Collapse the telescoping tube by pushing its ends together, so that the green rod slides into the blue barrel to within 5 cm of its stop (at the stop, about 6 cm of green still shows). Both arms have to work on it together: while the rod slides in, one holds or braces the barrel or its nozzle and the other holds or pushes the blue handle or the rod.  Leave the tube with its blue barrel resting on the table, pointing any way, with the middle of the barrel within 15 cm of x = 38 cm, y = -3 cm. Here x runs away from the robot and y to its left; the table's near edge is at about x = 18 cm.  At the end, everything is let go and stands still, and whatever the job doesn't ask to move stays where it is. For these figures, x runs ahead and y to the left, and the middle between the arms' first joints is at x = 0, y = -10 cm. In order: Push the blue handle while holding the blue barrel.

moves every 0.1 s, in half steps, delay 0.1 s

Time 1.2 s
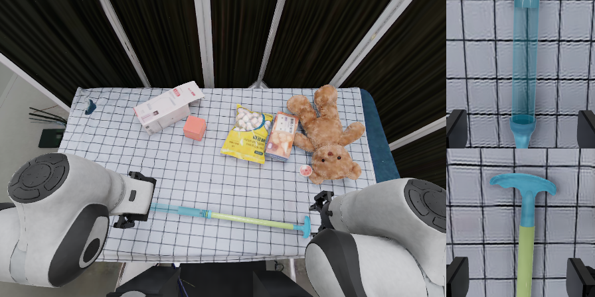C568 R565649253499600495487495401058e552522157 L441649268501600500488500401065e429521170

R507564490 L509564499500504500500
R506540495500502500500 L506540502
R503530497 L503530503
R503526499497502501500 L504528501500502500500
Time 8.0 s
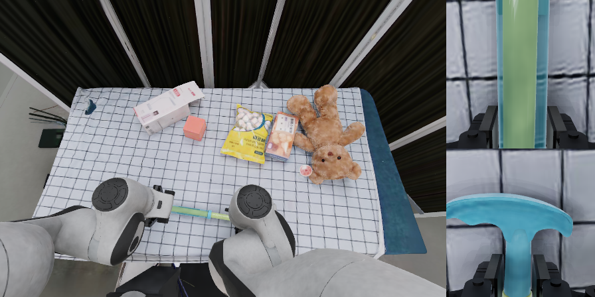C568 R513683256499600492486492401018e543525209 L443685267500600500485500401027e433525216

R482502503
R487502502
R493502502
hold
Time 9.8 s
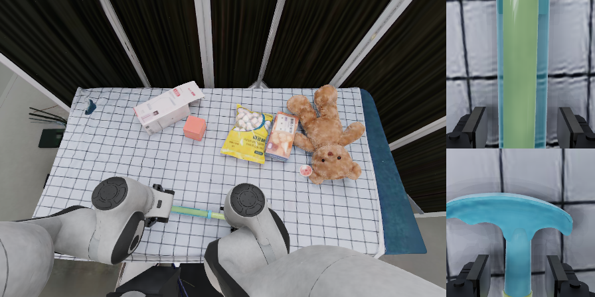C568 R511683257499600492485492402034e542525208 L443685267500600499485499401042e433524214

R503442505500500500525 L501442498500500500523
R502404507500500500540 L499404497500500500540
R501390504497500501539 L499388497500500500532
R500390506497498501530 L501388498500500500524
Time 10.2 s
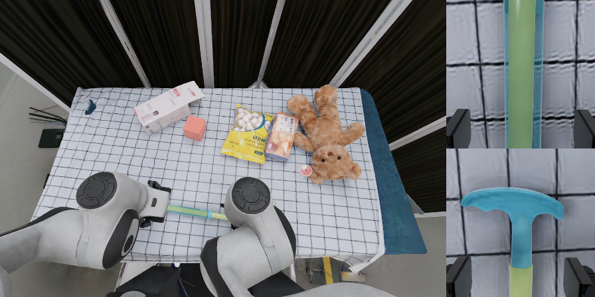C568 R511670258499600492484492402059e545521195 L443671267500600500485500401065e432521198

R501396509497498501522 L501396496498500499515
R502422507500500500513 L501424496498500499507
R501444503 L500442500
R499468502 L502468501
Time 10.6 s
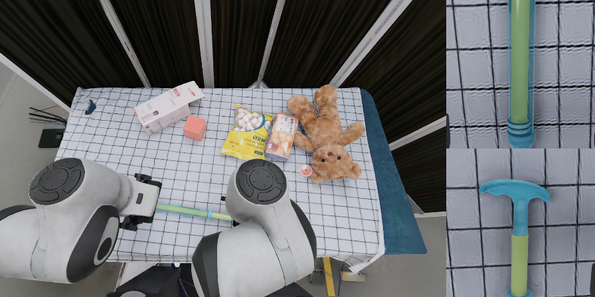C568 R511650260499600492485492402085e550519176 L443652267500600500485500401085e431520173

R499478502 L502478501
R499490502 L502490501
hold
hold
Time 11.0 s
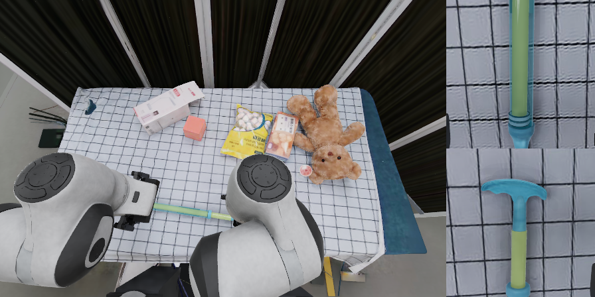C568 R511646260499600492484492402085e551520173 L443648267500600500485500401085e430521168

hold
hold
hold
hold
hold
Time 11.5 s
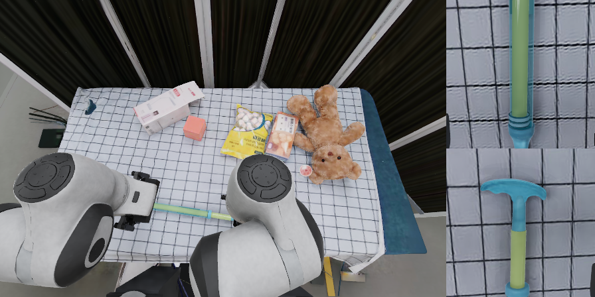C568 R511646260499600492485492402085e551520173 L443648267501600500485500401085e430521168

hold
hold
hold
hold
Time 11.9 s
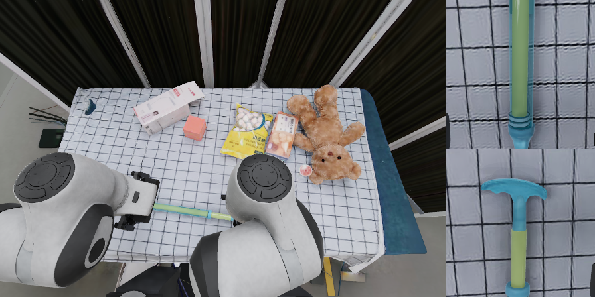C568 R511646260499600492485492402085e551520173 L443648267500600500485500401085e430521168

hold
hold
hold
hold
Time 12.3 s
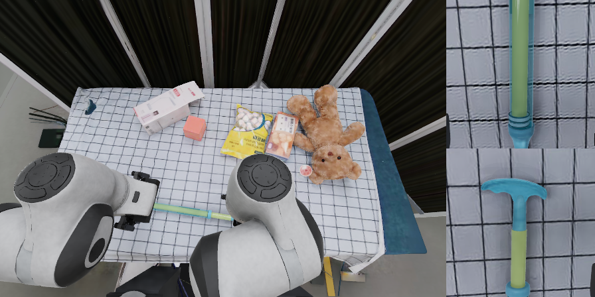C568 R511646260499600492485492402085e551520173 L443648267500600500485500401085e430521168

done
